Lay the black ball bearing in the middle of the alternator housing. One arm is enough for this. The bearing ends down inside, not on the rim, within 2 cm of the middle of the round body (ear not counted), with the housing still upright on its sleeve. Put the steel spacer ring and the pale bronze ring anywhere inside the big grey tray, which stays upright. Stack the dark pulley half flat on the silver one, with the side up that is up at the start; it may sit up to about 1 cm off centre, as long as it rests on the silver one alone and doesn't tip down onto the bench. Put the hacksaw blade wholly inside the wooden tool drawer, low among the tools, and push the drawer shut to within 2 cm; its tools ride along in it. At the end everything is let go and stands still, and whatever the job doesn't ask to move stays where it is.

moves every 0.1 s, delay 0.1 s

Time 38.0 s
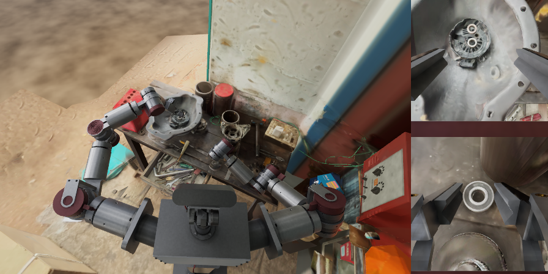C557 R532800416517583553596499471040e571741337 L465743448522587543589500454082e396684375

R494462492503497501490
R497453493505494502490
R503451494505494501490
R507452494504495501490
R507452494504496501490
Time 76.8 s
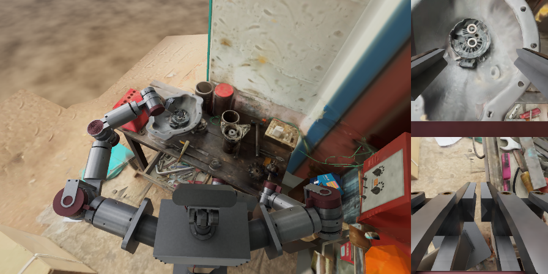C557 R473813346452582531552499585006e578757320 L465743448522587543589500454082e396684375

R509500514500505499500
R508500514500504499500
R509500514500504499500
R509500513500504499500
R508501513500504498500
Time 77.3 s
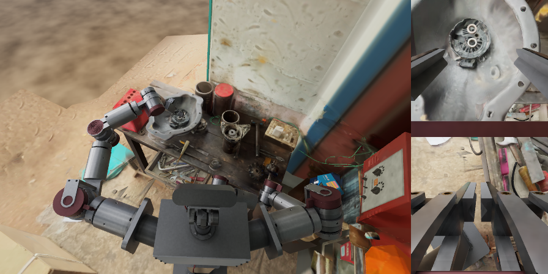C557 R478813352456583534559498581005e578756323 L465743448522587543589500454082e396684375

R508501513500504498500e500495511
R509500513500504499500e502495512
R509499515501504499500
R509500515501504499500
R509500514500504499500
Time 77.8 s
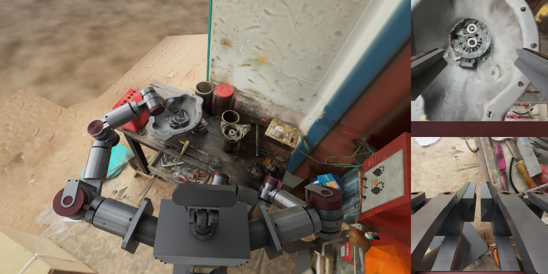C557 R482813358460584537564497577005e579755326 L465743448522587543589500454082e396684375

R509500513500505498500
R508500513500504498500
R508500513500504499500
R508500513500504499500
R509500513500504499500
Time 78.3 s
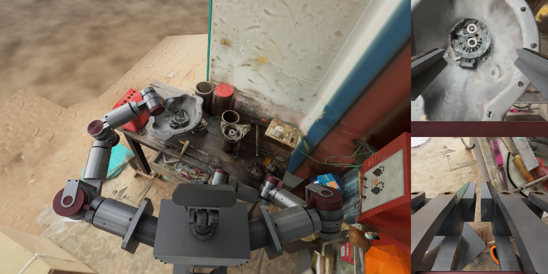C557 R486813364465585539569496572005e579754327 L465743448522587543589500454082e396684375

R509500513500504499500
R509500514500504499500
R509500514500505499500
R509500513500505498500
R508500513501504498500
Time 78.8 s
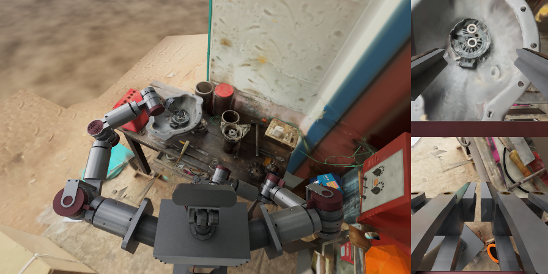C557 R490813370469586541574495567005e579753329 L465743448522587543589500454082e396684375

R508499513501504499500
R508500513500504499500
R509500514500504499500
R509500513500504499500
R507500511
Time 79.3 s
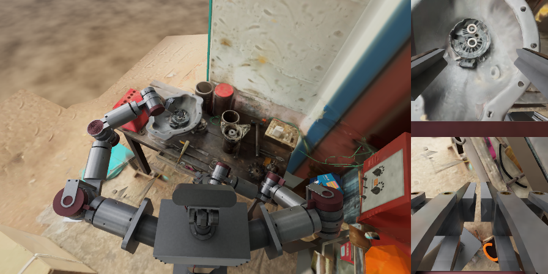C557 R494813376474586543578493562005e579752331 L465743448522587543589500454082e396684375

R505500510
R504500508
R503500506
R502500504
R502500504
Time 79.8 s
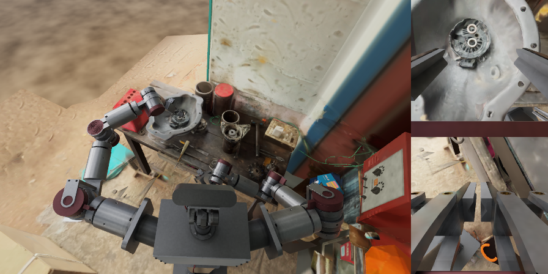C557 R497813380475586544580493560005e580751332 L465743448522587543589500454082e396684375

R501500502
hold
R498490495
R495481488
R491469484
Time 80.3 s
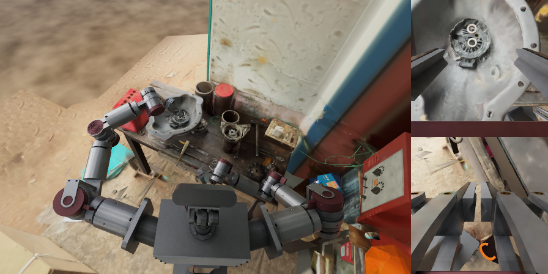C557 R498811380476587544580492560005e580751333 L465743448522587543589500454082e396684375

R490461482
R491456487499496501540
R494455492498493501540
R497460497498492501540
R498466500498491501540e497489509
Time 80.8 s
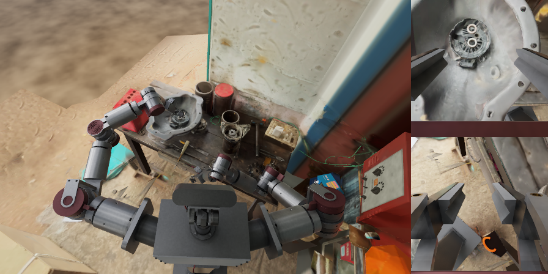C557 R493789373472587540575494566048e574744336 L465743448522587543589500454082e396684375

R500481501498495501534e499495503
R500494500499499501521
R500500500500500500507
hold
hold
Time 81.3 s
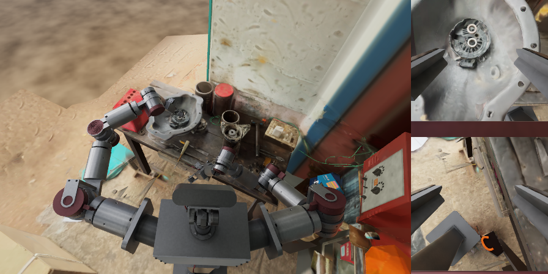C557 R493784374469588537571496570082e573742338 L465743448522587543589500454082e396684375

hold
hold
hold
hold
hold
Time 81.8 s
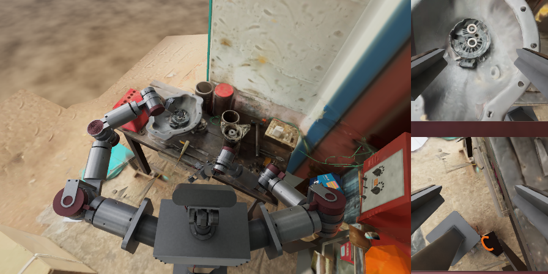C557 R493784374469588537571496570082e573742338 L465743448522587543589500454082e396684375

hold
hold
hold
hold
hold
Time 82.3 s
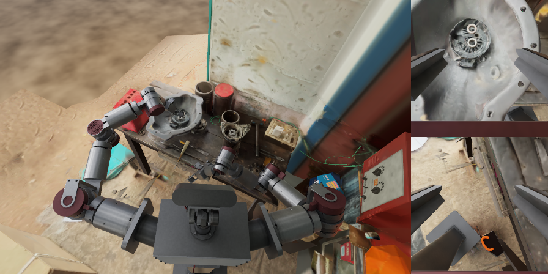C557 R493784374469588537571496570082e573742338 L465743448522587543589500454082e396684375

done
